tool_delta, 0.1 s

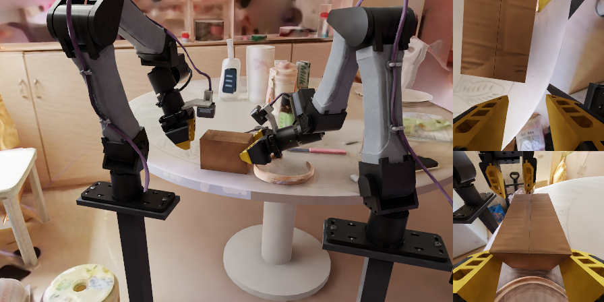R 54 376 858, -91 37 18, 21 5 98, 74. L -96 350 853, 36 93 -5, -9 -2 -100, 50. Camera 430, 0 41 91, 100 0 0

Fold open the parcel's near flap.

R502503499497501497460 L500494498502499500499
